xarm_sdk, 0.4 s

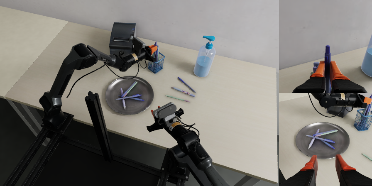R 121 -160 185, 61 70 -37, 77 -64 6, 30. L 527 -13 151, 86 -51 -6, -51 -86 8, 8. Camera -398 -278 1019, 56 21 -80, 36 -93 0
right.set_servo_cartesian([120.8, -159.5, 185.5, 171.6, -67.9, 58.0])
right.set_gripper_position(252)
left.set_servo_cartesian([526.7, -12.6, 150.9, 127.3, -84.4, 22.1])
left.set_gripper_position(66)

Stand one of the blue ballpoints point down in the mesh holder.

right.set_servo_cartesian([120.7, -159.5, 185.5, 171.6, -67.9, 58.1])
right.set_gripper_position(253)
left.set_servo_cartesian([521.1, -16.0, 132.0, 126.4, -84.4, 22.3])
left.set_gripper_position(51)
